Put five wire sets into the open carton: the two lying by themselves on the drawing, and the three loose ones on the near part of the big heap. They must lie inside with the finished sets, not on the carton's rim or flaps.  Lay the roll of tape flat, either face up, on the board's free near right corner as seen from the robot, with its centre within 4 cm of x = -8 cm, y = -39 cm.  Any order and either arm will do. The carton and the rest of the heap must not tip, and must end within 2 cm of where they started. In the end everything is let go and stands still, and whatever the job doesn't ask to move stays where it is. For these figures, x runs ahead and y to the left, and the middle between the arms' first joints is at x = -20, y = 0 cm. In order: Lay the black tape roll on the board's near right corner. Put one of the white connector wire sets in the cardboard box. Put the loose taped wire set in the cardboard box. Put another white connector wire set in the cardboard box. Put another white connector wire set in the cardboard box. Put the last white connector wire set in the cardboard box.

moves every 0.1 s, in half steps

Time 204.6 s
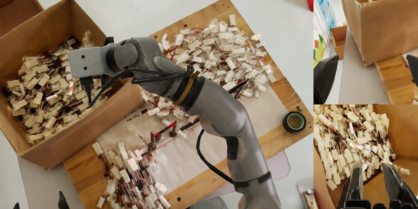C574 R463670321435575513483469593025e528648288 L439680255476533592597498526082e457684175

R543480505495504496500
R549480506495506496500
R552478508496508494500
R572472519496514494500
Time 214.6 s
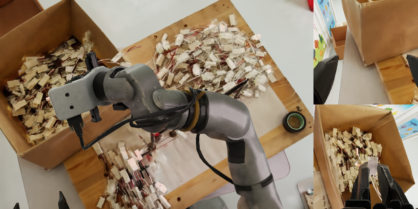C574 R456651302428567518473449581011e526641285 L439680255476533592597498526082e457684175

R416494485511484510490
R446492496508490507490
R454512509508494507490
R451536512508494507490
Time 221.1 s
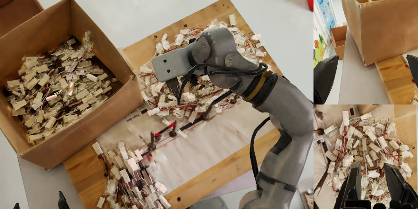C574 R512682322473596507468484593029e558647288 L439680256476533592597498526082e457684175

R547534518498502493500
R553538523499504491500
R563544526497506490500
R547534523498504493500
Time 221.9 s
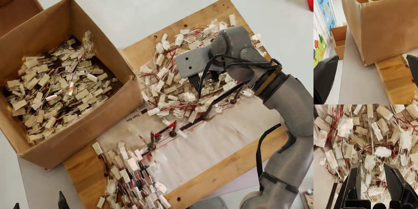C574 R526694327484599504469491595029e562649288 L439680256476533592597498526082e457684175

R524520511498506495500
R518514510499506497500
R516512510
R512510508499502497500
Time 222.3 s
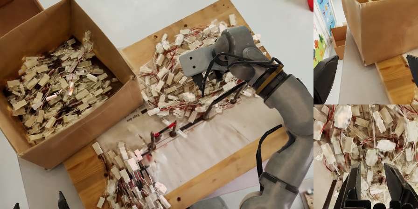C574 R529696328486599504471493595029e562650288 L439680256476533592597498526082e457684175

R512508508
R511510506499504497500
R513510507
R511508506
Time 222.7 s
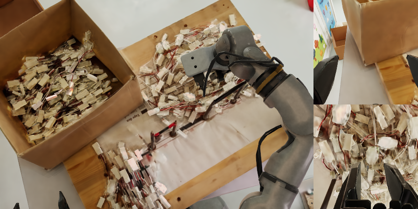C574 R530697329487599503471494596029e562651288 L439680256476533592597498526082e457684175

R508504507
R506502506
R504502506
R503502503
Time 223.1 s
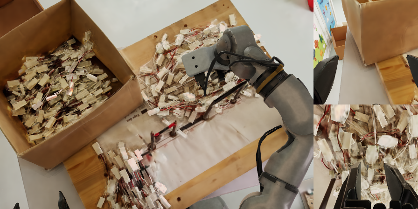C574 R531698329487599503472494596029e562651288 L439680256476533592597498526082e457684175

R505502504
R503500503
hold
hold
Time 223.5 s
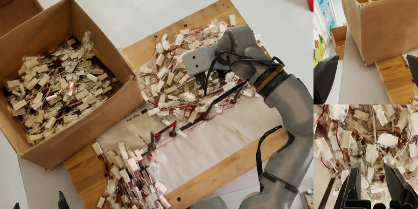C574 R531698329487599503472494596029e562651288 L439680256476533592597498526082e457684175

hold
hold
hold
R497516501
R493532502
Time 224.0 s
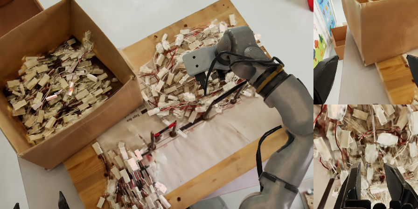C574 R531700330488599503473493596029e562652288 L439680256476533592597498526082e457684175

R491538501
R489534500
R492526499
R492520497
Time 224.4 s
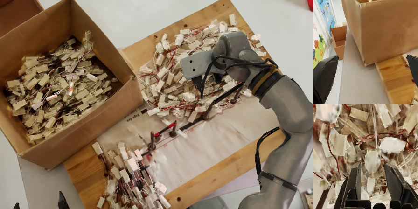C574 R531705330488599503473493596029e561654289 L439680256476533592597498526082e457684175

R494512498498498499471
R496506499498500499471
R499504497498500499481
R499502496498500499481
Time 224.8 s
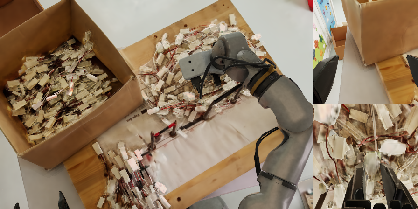C574 R530706330488599504473493596019e561654289 L439680256476533592597498526082e457684175

R499502496498498499481
R499490496
R499476496
R499446497
R500422500
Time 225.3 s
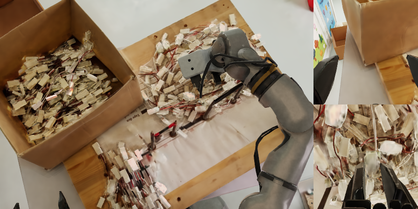C574 R529702330488599502471494596019e560653289 L439680256476533592597498526082e457684175

R505442504
R505474504
R504494501
R501494503
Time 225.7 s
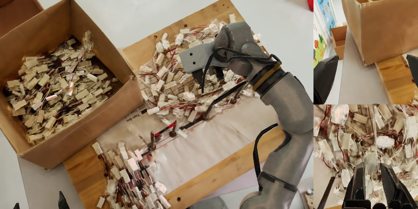C574 R530696330488599502472495596019e560650289 L439680256476533592597498526082e457684175

R499494502
R499494502
R499496502
R499496502
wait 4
R492454504511506512490
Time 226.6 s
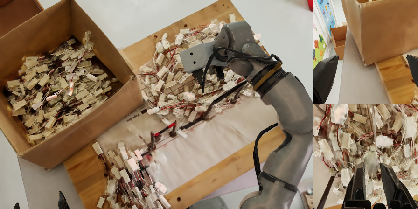C574 R530695330488599503472494596019e560650289 L439680256476533592597498526082e457684175

R485408505522510522490
R469382504529508527490
R454388499527502524490
R435398498527498520490
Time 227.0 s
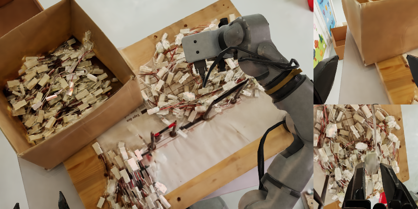C574 R524674331472594522479472594019e562644285 L439680256476533592597498526082e457684175

R425404497528496518490
R419432495524496511490
R422452494519496507490
R425466495515496505490
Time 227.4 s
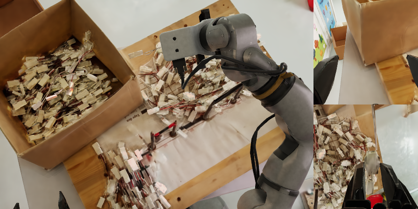C574 R511661330465587533478458588019e557640285 L439680256476533592597498526082e457684175

R450478497511496504490
R450484497509498503490
R438486495509498503490
R419484490511494504490
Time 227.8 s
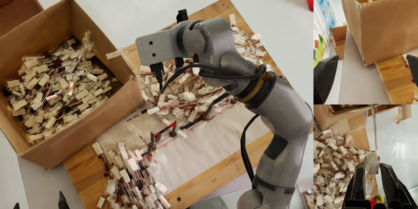C574 R499658329461584537476452584019e550638286 L439680256476533592597498526082e457684175

R448490497509498503490
R450494497508500503490
R438498495508498503490
R419500490508496501490
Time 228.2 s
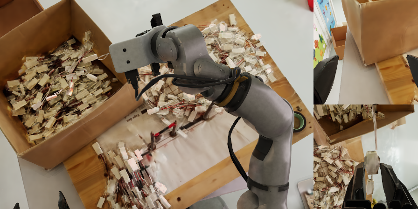C574 R488657327459582540474448581019e542637286 L439680256476533592597498526082e457684175

R446498496506498502490
R449502499506500502490
R441508498508500503490
R422518494508498501490
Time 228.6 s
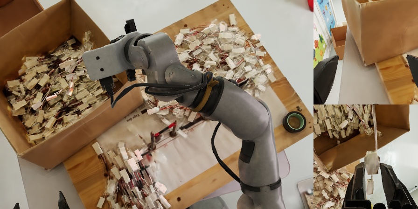C574 R476658325457580541472445579019e532638285 L439680256476533592597498526082e457684175

R453510502
R454522503
R450532504502500501490
R433544498
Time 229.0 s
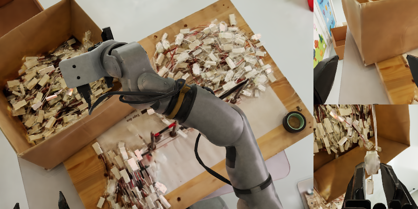C574 R466663324456580541472444578019e523641283 L439680256476533592597498526082e457684175

R461526508
R468540508505500498490
R472554513505502498490
R459572502504498495490
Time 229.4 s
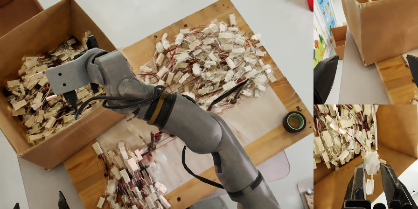C574 R458671323456580541471444577019e516646281 L439680256476533592597498526082e457684175

R475544506
R490542509504500495490
R499544515505500493490
R497552509505498493490
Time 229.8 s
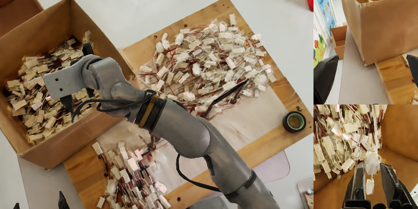C574 R456679324457580541470444577019e512651279 L439680256476533592597498526082e457684175

R495542507506496494490
R499534508506498494490
R499520504505498493490
R499518502504498495490
